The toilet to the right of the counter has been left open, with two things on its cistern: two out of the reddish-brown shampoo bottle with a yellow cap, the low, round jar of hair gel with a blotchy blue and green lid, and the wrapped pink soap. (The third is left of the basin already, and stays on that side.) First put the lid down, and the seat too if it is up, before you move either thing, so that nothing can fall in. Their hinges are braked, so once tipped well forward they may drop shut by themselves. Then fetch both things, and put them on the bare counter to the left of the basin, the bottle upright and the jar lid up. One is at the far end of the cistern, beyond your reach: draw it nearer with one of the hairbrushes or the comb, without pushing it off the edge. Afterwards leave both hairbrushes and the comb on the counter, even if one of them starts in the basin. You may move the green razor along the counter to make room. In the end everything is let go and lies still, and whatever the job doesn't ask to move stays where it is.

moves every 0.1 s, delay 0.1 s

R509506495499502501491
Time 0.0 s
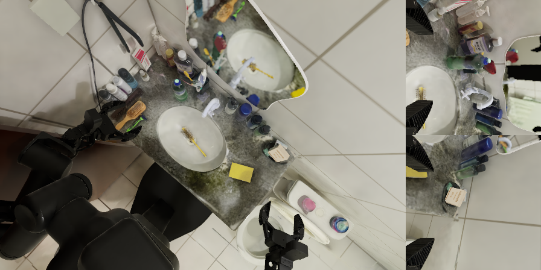C584 R574711207532557575591503459106e494699117 L434711293566559546558500418105e355670190

R517511489498504501491
R525516484497506502480
R527517483496507502483
R529517483496508502476
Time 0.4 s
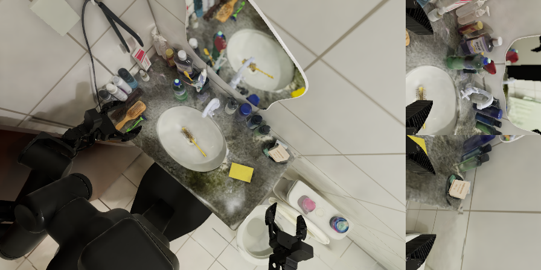C584 R581715203535560572589503454093e496700118 L434711293566559546558500418105e355670190

R528517483496507502483e515498497
R529518483496507502477e516497496
R529518481496507502484
R528518482497507502477
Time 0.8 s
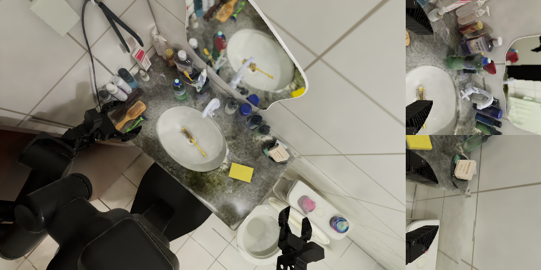C584 R592722196540565564584503445069e502699118 L434711293566559546558500418105e355670190

R528518482497507502484
R528518483496507502478
R529517484496507502484
R528518485497507502479
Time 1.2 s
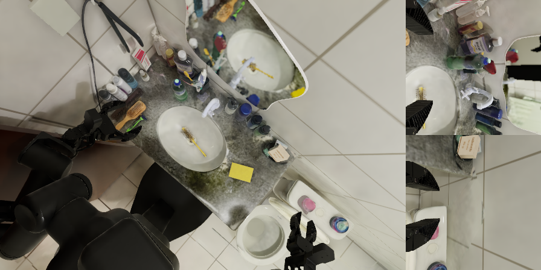C584 R603730189544569557578502437046e507699119 L434711293566559546558500418105e355670190

R527520485497507503485
R526521485497507503481e517498504
R527521486497507502486
R526522487497506502484
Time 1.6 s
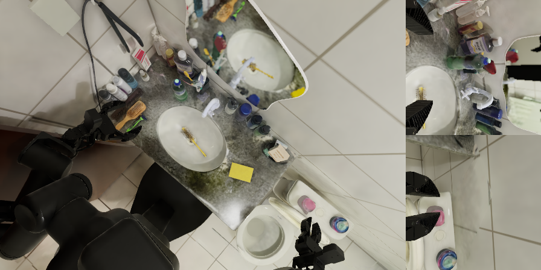C584 R614738183547573549571502430025e513699122 L434711293566559546558500418105e355670190

R525523489497506503489
R524524489497506503490
R524525490497506502494
R523527491497506502490
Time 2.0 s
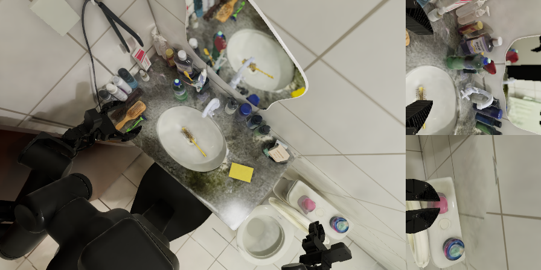C584 R624747178548577542564501424009e519699126 L434711293566559546558500418105e355670190

R522527493498506503493
R521528495498506503500
R521529496498506502500
R520530498499505502500
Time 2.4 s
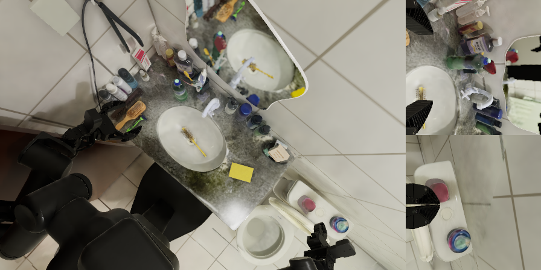C584 R633758174549580535557500418000e526698132 L434711293566559546558500418105e355670190

R519531497499505503500
R517532496499505503500
R516532497499505502500
R511534498499504502500
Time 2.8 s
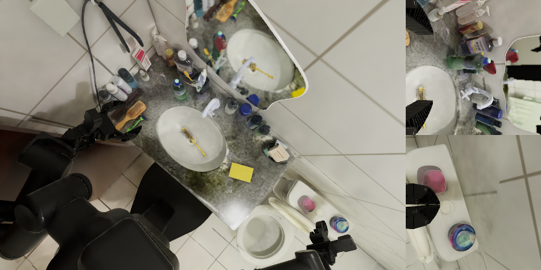C584 R641770173550582530551500414000e532696139 L434711293566559546558500418105e355670190

R507535498499502502500
R500535495
R494535492
R485524484
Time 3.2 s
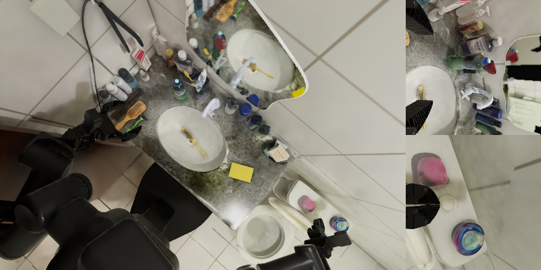C584 R643784172549582528549500413000e536694143 L434711293566559546558500418105e355670190

R479512476
R475507470
R471508467
R470509467
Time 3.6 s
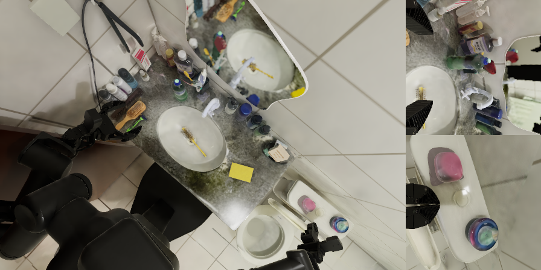C584 R637787164550582529550500413000e530697137 L434711293566559546558500418105e355670190

R470509468
R471509468
R472508468
R474509469
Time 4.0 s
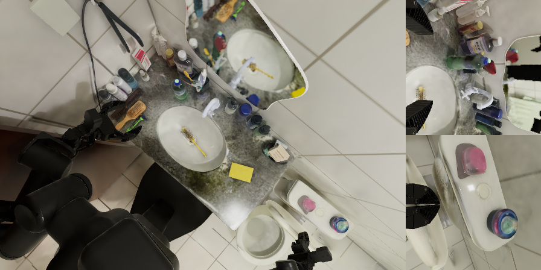C584 R626789153549583528549500413000e520700129 L434711293566559546558500418105e355670190

R475509470
R475511471499501501500
R475512472
R476514473499500502500e487495482
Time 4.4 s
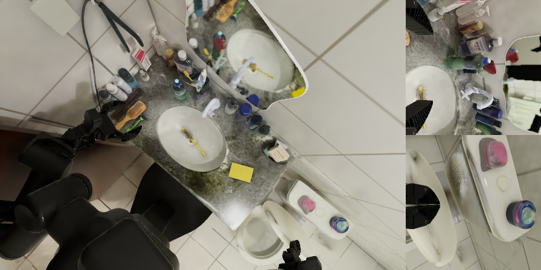C584 R617793141549583527549500413000e511700123 L434711293566559546558500418105e355670190

R476515473e489494482
R478515473498500502500
R480514478
R484511482499500502500
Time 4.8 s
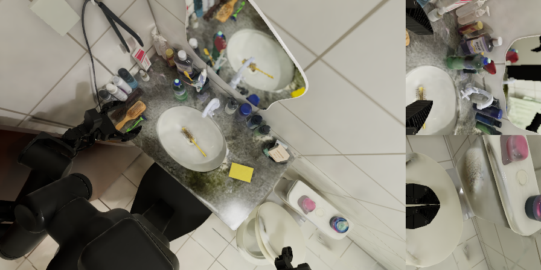C584 R609798132547584526549500413000e507698117 L434711293566559546558500418105e355670190

R490506489
R493505491
R494504492
R492506490
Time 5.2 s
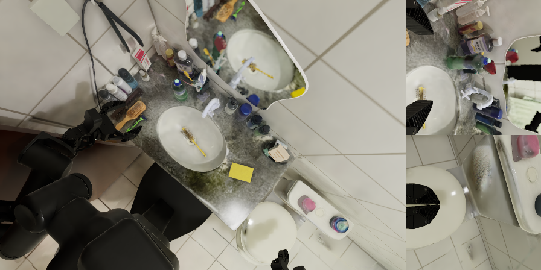C584 R605800128546585526549500413000e505698116 L434711293566559546558500418105e355670190

R492505492e499496491
R493504493e500495491
R494504493
R495504495
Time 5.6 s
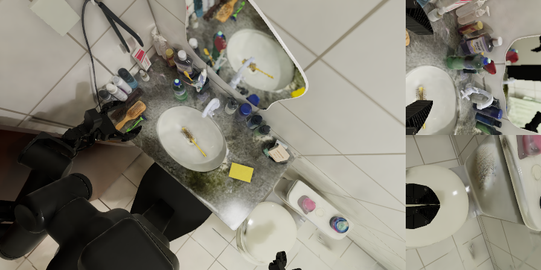C584 R603802125546585526549500413000e504697113 L434711293566559546558500418105e355670190

R495503495499500501500
R495503495
R497502497
R499501499
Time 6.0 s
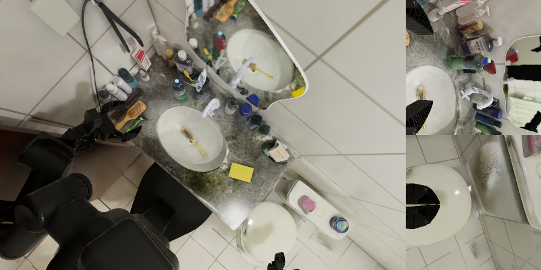C584 R601803124545585525549500413000e504696113 L434711293566559546558500418105e355670190

R499501499
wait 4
R505493510501499499514
R511485521501498498514
R516480529502498498527
R516480531502498498520
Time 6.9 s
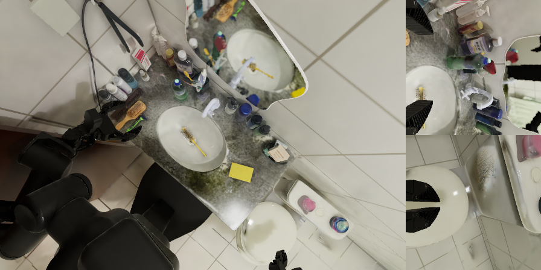C584 R603800128546585526550500414012e504697113 L434711293566559546558500418105e355670190

R517479530502498497527
R517478530502497497519
R517479530502497497527
R517479530502498497520
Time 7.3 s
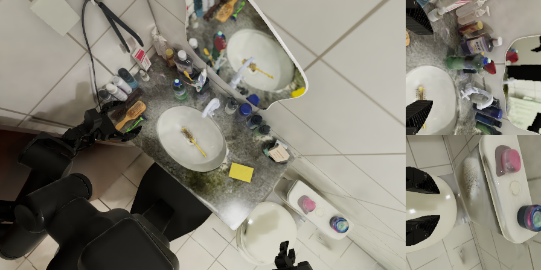C584 R609792139547583530553500415040e506697114 L434711293566559546558500418105e355670190

R517479530502498497528e509499501
R517478531502498497520e511498501
R517479530502497497526
R516480531502497497518
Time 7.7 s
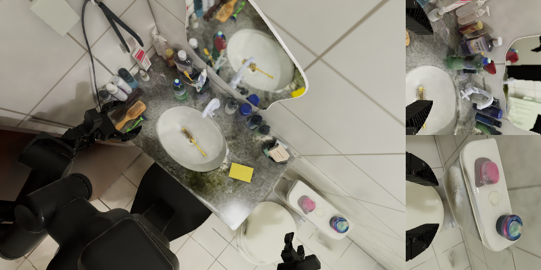C584 R615784150549580533555500417069e509697115 L434711293566559546558500418105e355670190

R516482532502498497522
R516484534502498497515
R516487535502497498517
R516488535502497498512
